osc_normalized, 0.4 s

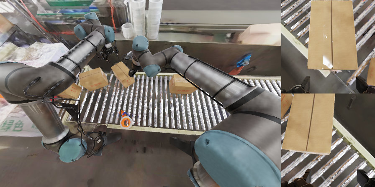R 564 115 189, 17 16 -97, 74 -67 2, 88. L 708 343 183, -19 -18 -97, -69 73 0, 88. Camera 148 27 740, 39 6 -92, 8 -100 -4

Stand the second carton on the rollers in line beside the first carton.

[-0.083, 0.143, -0.007, 0.025, -0.001, -0.047, -1.00, 0.000, 0.000, 0.000, 0.000, 0.000, 0.000, -1.00]
